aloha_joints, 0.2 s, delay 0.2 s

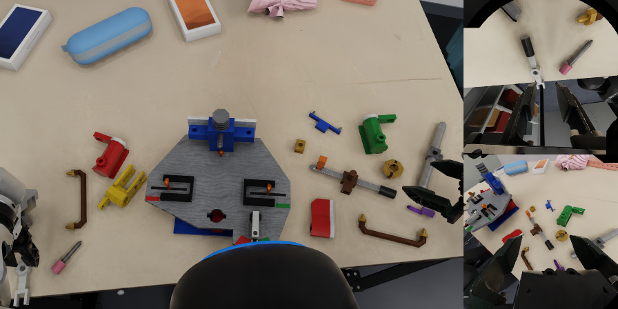R joints 2 -64 -33 12 31 37 73, 259 -320 119, 66 52 -54, 51 -84 -19, 80. L joints -80 70 -94 37 -39 76 -67, 212 347 52, -27 2 -96, -14 -99 2, 32. Camera 37 23 696, 46 -5 -89, -11 -99 0
[-1.398, 1.213, -1.635, 0.653, -0.674, 1.319, -1.169, 0.40, 0.036, -1.113, -0.574, 0.208, 0.549, 0.649, 1.277, 1.00]

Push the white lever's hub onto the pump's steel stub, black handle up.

[-1.364, 1.213, -1.617, 0.763, -0.697, 1.329, -1.171, 0.38, 0.036, -1.113, -0.574, 0.208, 0.549, 0.649, 1.277, 1.00]
